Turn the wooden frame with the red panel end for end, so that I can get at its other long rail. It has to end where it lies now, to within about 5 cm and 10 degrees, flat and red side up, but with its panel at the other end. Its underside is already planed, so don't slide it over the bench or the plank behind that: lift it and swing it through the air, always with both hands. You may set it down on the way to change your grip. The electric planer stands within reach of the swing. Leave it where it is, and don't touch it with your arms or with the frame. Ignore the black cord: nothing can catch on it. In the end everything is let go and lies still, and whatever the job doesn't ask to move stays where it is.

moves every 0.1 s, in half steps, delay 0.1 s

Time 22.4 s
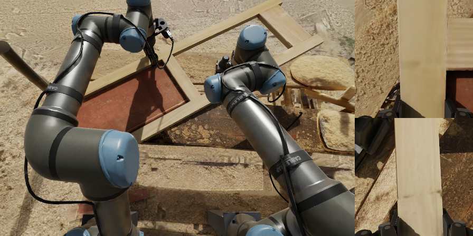C568 R567677358519598511544502410051 L474677395504600503544501410051

R482508367498538502490 L539504478500536502490
R480516365498536500490 L541512474500536502490
R476528369498534500490 L541526470498536502490
R474540371498534500490 L545534468498534502490
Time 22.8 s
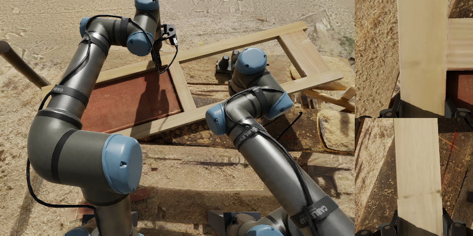C568 R563679334520598506523501403051 L481679390503600502523501403051

R472558379498532502490 L542550464498532502490
R471568387498530502490 L542562464500530502490
R473588403498526502490 L538582466498526502490
R476600417498522500490 L535596470498524502490
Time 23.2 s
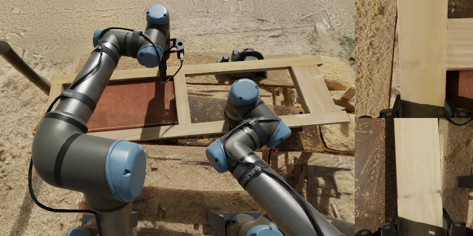C568 R559691313519598501504500400051 L488690384502600501504501400051

R481618439500518500490 L527614477498518500490
R486626453500512500490 L521630479498514500490
R491626474500508500490 L511630485498508500490
R495622484 L508626490
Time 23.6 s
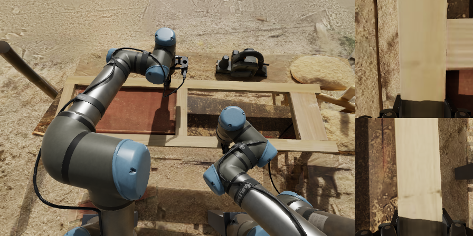C568 R556712303518598499495500400051 L492711381502600500495500400051

R498600494 L504602496
R500580496 L504584496
R500554500 L502556498
R500542500 L502544496
